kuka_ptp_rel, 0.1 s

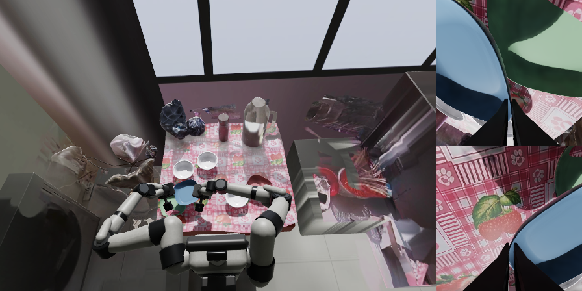R joints -47 26 -73 -106 -47 -5 -65, 363 107 93, 11 26 -96, 17 95 27, 4. L joints -3 82 -12 -122 -58 -44 -28, 390 259 96, 30 -33 -90, -17 91 -39, 4. Camera -146 -22 1347, 56 1 -83, -1 -100 -3

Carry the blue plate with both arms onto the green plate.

R: PTP_REL {A1 1.36, A2 -3.83, A3 -1.75, A4 0.56, A5 -1.51, A6 4.73, A7 -1.67}
R: GRIP(0.0)
L: PTP_REL {A1 1.69, A2 2.80, A3 1.03, A4 1.51, A5 -3.61, A6 -0.65, A7 6.53}
L: GRIP(0.0)
